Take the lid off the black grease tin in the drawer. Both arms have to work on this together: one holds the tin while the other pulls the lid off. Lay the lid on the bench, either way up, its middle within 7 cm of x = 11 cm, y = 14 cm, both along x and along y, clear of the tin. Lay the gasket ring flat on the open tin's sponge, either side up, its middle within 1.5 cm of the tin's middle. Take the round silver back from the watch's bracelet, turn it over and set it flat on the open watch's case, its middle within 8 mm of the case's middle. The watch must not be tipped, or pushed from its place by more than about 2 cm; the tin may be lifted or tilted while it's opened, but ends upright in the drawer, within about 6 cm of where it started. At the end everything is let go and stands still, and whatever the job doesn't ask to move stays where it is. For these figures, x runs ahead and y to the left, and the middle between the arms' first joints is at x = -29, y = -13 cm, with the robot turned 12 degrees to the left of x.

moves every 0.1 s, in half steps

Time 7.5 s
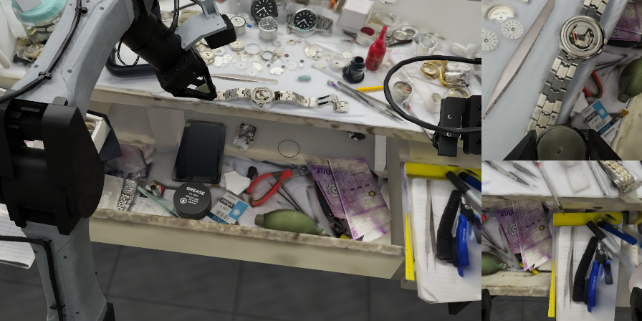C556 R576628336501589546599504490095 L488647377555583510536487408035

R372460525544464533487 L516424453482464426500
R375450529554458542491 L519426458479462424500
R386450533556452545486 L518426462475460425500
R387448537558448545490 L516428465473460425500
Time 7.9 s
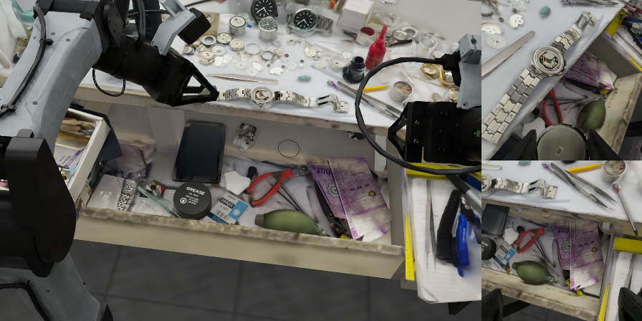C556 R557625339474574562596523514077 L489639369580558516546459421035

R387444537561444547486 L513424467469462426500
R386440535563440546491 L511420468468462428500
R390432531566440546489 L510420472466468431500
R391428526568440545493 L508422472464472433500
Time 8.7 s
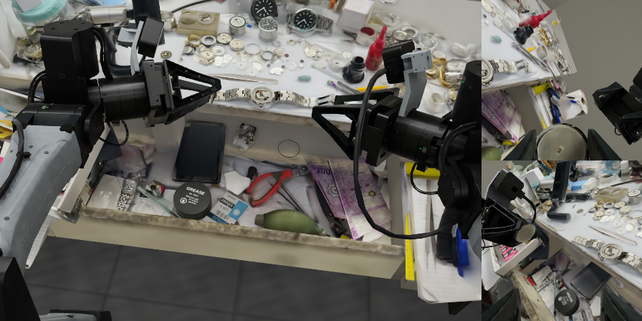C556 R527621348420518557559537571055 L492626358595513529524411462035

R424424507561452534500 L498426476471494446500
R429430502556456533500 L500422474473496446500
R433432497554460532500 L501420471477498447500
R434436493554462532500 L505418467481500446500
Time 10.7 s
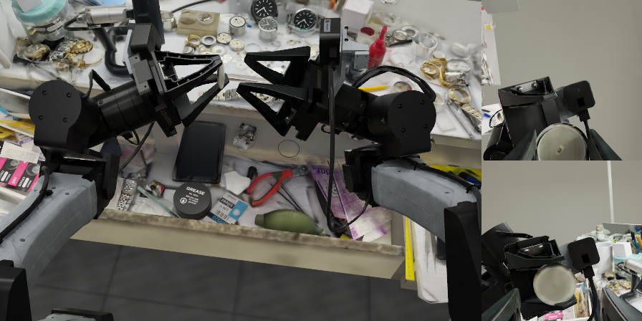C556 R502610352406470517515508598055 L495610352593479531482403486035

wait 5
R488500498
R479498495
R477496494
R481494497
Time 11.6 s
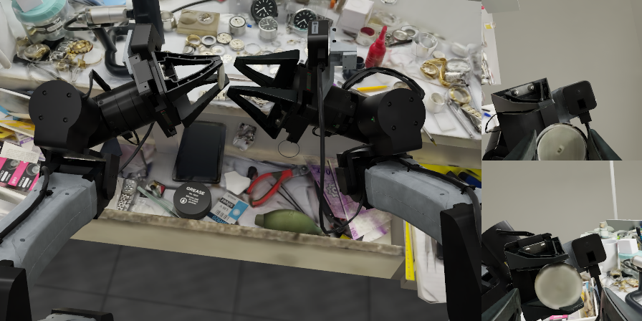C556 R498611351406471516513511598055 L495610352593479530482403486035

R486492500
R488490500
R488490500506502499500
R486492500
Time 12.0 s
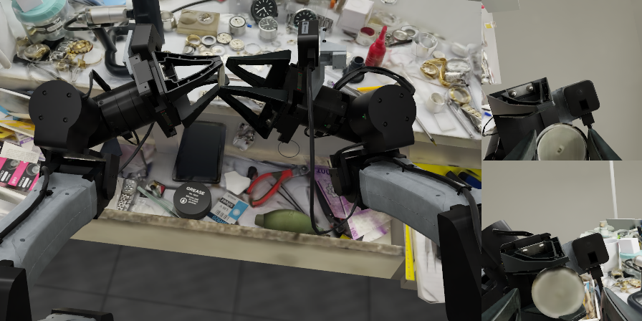C556 R495611351406472516514512598055 L495610351593479530483403486035

R488494502
R494494501
R498496500
R502496502
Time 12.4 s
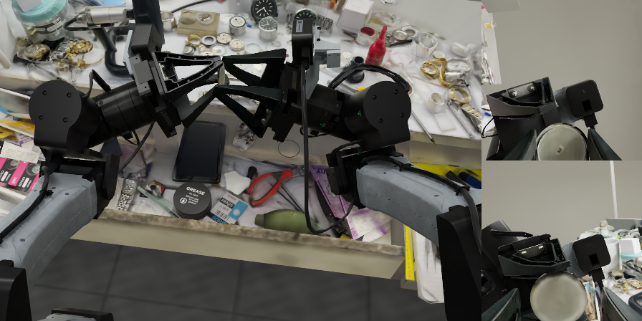C556 R494611352405472516514511598055 L495610352593479530483403486035

R502494500
R502494500504502501475
R502494500504502501475
R502496498504502501487
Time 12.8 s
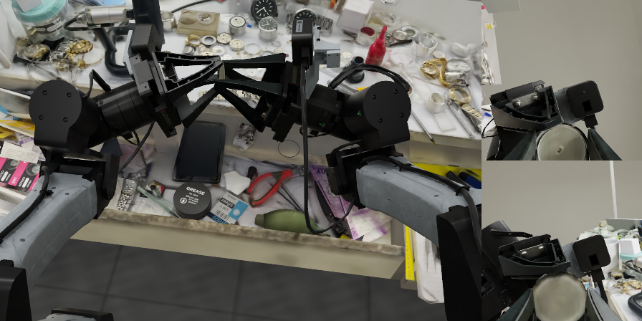C556 R494611352405472517514511598035 L495610352593479530483403486035

R502496500504502501495
R502496500504502501495
R502496500504502501495
R502496500504502501505
R502496500
R502496500
R502496500
R502496500
R502496500
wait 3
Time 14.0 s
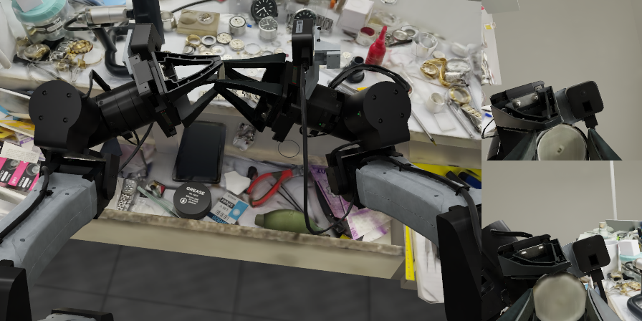C556 R494611352406472516514510598035 L495610352593479530483403485035

L500502502498502500525
L500502502498502500525
L500502502500500500515
R498508498493496497500 L500496500
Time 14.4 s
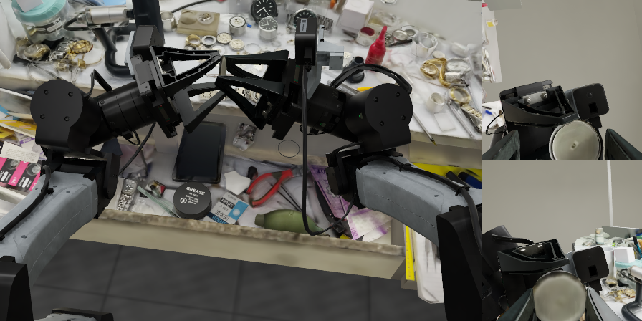C556 R495609352407469518517506598035 L495611352593480530483402487059

R496510499491494495500 L500494498
R496510499491494495500 L500494498
R513506496493494495500 L500494500
R531502493493494497500 L498494500
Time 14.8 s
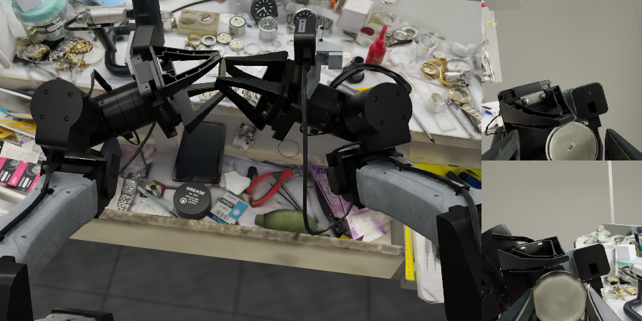C556 R494610352406470517516508598035 L495611352593480530483402487059

R547500492492498491500 L498494500
R558500492491502485500 L498494500
R547508492488504476500 L500496500
R532520497483506468500 L500496500
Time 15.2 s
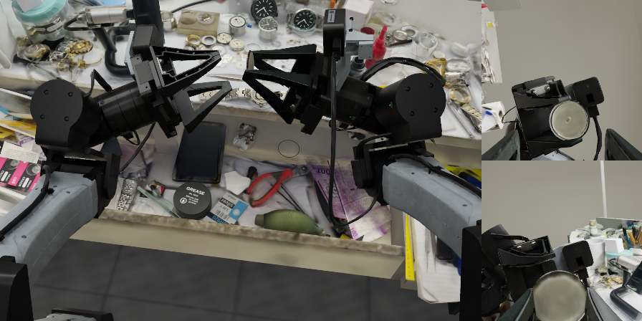C556 R504608353405477522520510597035 L495611352593480530483402486059

R519536505478508463500 L489508498507498505500
R513544514475510462500 L479522497512496510500
R513544518475510462500 L474538490523494527512
R513548516475512462500 L473550484533492539512
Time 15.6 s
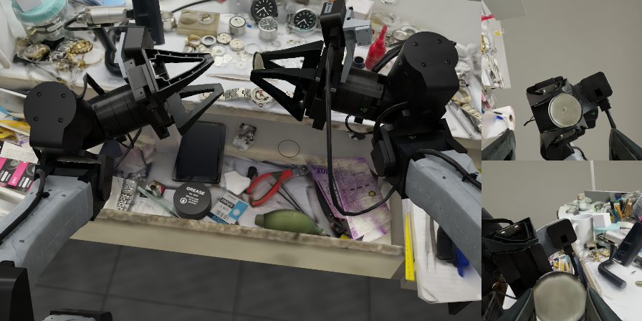C556 R506611355404495529528514595035 L492613352593483533490403478068

R515552516475514458500 L478550477540492548511
R517554515474516456500 L482556479541492552505
R519556519471520448500 L485560482540490554511
R522566523468522442500 L486556486540490554509
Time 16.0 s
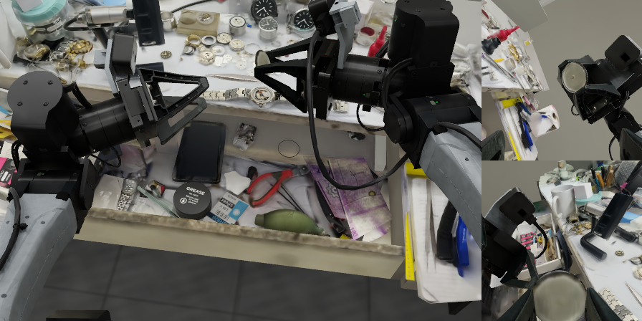C556 R508613359409517537540516590035 L489619348593497537515411457082

R521584527461524436500 L483556483542490558513
R523600527454526431500 L481556483542488560508
R520606521451526427500 L479558481544486559509
R523602518453528427500 L478556479544484559506
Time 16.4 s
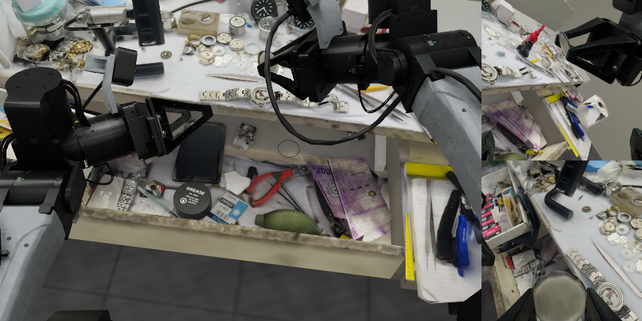C556 R510621366426550544557515581035 L486625346588513546541431440095

R528600520455528426500 L476554480547484561500
R532600519455530426500 L476550480549484561500
R532602521458528432500 L474554480549486561500
R533604517461526438500 L476560478547486561500
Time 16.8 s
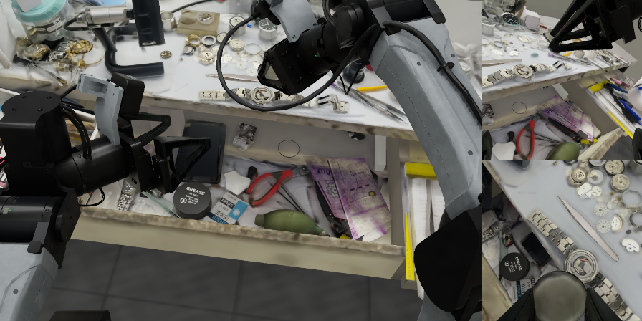C556 R512633372454579541571506570035 L482630342577522559563465431097

R532592507470520452500 L474568478540486556500
R527576502476516467500 L472568478535486551500
R517548495485510482500 L471560483525490538500
R508524497492504491500 L474556488515492528500
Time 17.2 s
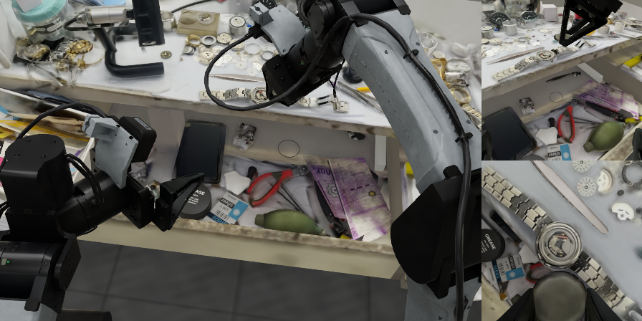C556 R516642374470589535576500565035 L479637337568526569572494431097

R499514496493502497500 L485538492505498515500
R493512495 L491524497501500508500
R491512495 L498512500
R491512497 L502510500
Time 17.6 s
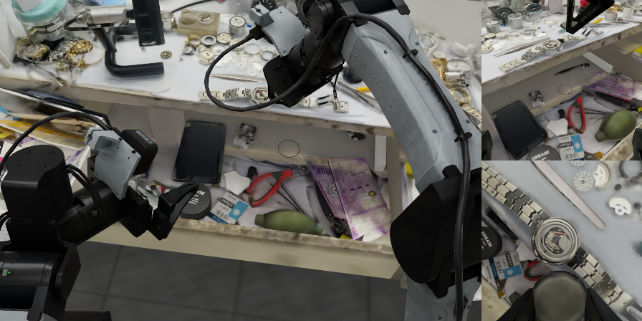C556 R517643373473590535577499564035 L477641337564528571574502432097

R491510497 L502508500
R493506497 L502508500
R495500497 L502506498
R496498499 L504504497
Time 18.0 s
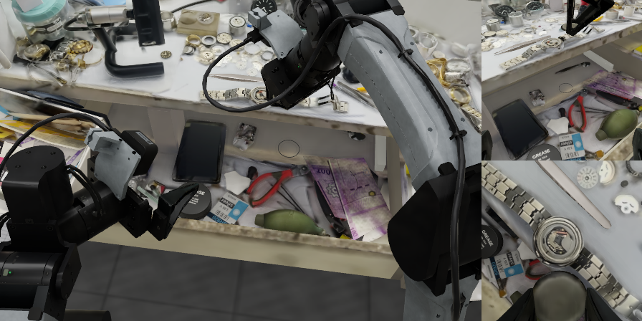C556 R517644373473590533577500564035 L477642337564529571574502433097

R496498499 L504502497
L504502497
hold
hold
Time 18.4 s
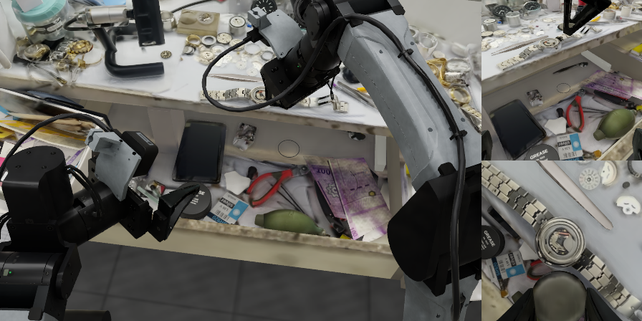C556 R516644373472590533577500564035 L477642336565529570573502432097

hold
hold
hold
R490506514
R478512528
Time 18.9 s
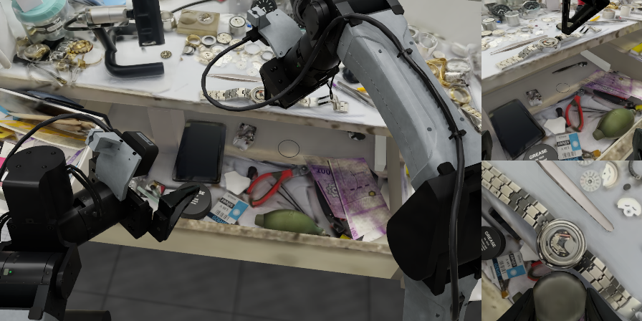C556 R515644374472590533577500564035 L477642336565529570573501431097

R480512526
R482516523
R487514520
R486508525
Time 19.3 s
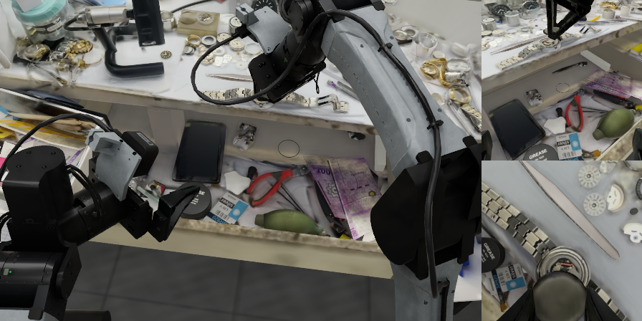C556 R511646378471590533576501565035 L477642336565529570573501431097

R487508520
R496514511
R501518504
R504520501
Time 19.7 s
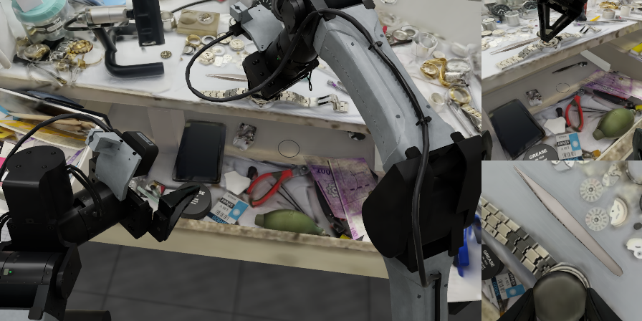C556 R510648380471590532576501565035 L477642336565529570573501431097

R504520501
R505514503
R505512505
R505508503506500499500
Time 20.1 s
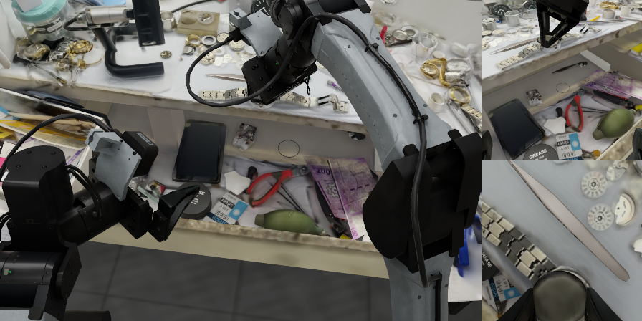C556 R510651380471590532576502565035 L477642336565529570573501431097

R506508499
R506508499
R506508499
R508508497
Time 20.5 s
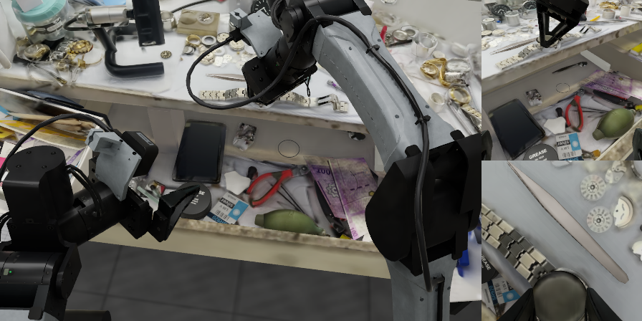C556 R509651381470590533576501565035 L477642336565529570573501431097

R508508497499502496521
R508508497499502496521
R508508497497502496514
R512506498
